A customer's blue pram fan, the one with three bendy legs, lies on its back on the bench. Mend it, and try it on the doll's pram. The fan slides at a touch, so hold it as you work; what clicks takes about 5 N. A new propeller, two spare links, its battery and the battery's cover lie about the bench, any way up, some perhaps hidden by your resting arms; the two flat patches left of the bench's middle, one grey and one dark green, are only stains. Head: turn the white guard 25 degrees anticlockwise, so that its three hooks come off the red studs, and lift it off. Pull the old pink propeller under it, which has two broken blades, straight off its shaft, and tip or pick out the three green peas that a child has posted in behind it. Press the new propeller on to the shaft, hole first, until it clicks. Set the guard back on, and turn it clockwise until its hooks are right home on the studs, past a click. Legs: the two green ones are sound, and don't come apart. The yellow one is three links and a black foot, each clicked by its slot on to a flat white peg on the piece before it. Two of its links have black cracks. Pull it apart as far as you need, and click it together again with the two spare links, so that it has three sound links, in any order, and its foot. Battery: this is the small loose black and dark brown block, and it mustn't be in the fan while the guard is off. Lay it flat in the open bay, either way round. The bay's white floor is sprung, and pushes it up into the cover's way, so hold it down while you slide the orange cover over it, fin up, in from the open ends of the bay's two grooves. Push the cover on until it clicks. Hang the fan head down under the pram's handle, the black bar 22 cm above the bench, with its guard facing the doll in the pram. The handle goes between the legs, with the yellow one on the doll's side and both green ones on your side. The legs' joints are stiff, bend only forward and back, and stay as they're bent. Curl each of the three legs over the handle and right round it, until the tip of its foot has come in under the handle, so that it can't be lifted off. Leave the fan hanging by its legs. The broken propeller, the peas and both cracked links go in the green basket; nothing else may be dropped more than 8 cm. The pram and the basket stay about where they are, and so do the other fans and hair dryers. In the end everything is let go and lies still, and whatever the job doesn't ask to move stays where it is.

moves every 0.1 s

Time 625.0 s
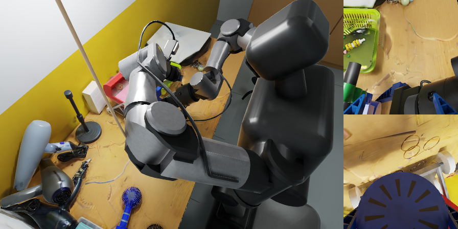C554 R478697407427566518447463424084e564628445 L499648408528572563591500459068e490589301

L498499505
L494499505
L493499507e497510508
L492498508e497511509
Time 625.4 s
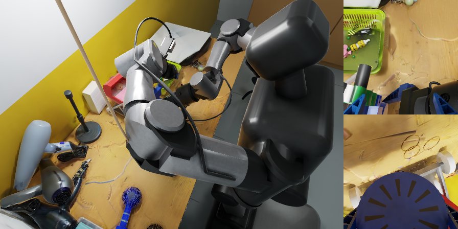C554 R478697407427566518447463424084e564628445 L495647410528573563591500459068e490591304

L493498507
L492500507
L491502507
L491503508
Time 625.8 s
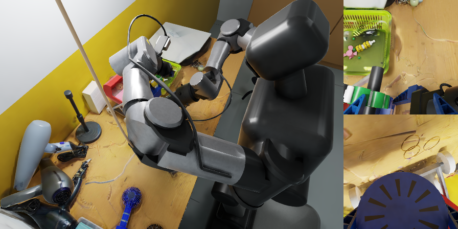C554 R478697407427566518447463424084e564628445 L491648413528573563591500459068e490594308

L494503506
L494504505500502499500
L493505505500503499500
L492506506500503499500
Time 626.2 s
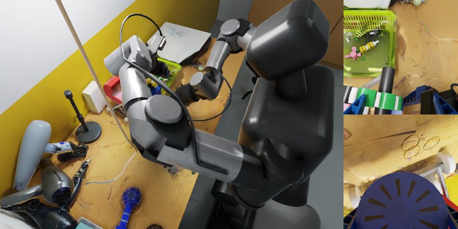C554 R478697407427566518447463424084e564628445 L487649416530572562590500457068e490597313

L493508505500503500500
L494510505500503500500
L496511504499504499500
L500508502
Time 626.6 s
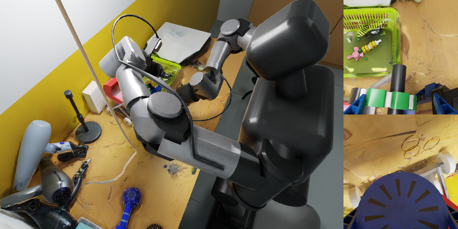C554 R478697407427566518447463424084e564628445 L483653418532573561589501454068e491602319

L501507502
L501509502500502499500
L500510501
L500510501
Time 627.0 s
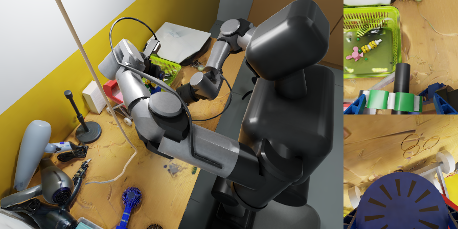C554 R478697407427566518448463423084e564628445 L482655419533572561588500453068e491604320

L501509500500502501500
L502509500501502503500
L503509499501502503500
L503509498501502502500
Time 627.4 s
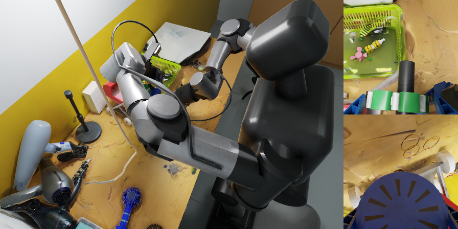C554 R478697407427566518448463423084e564628445 L481658419530572563587505452069e491605319

L503508498501502501500
L503507498500502501500
L504505499
L504505499500501500495
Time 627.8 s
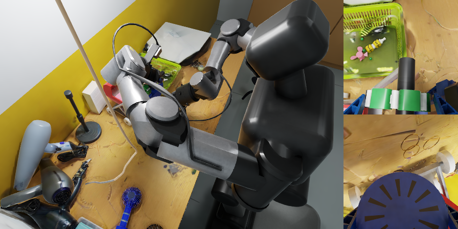C554 R478697407427566518447463423084e564628445 L481660419530571563587507451068e490606318

L504506499500501500495
L505506498499501500495
L505507498
L505508498
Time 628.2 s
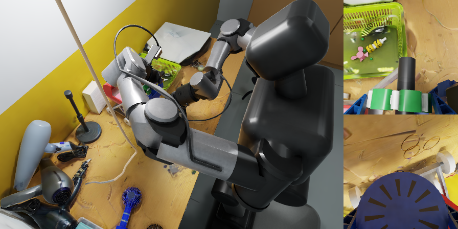C554 R478697407427566518447463424084e564628445 L481661419529571564587508451065e490606318

L505508498
L505508498
L505506498
L503503498499501499495
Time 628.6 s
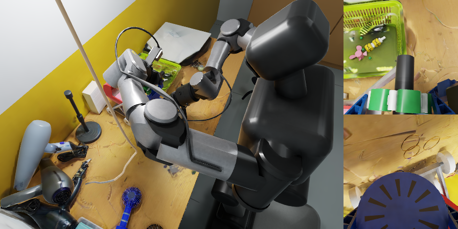C554 R478697407427566518447463424084e564628445 L481662419529571564587508451063e490607318

L502502498499501499495
L503502498498501498490
L503502499497501497495
L502501499495496493490
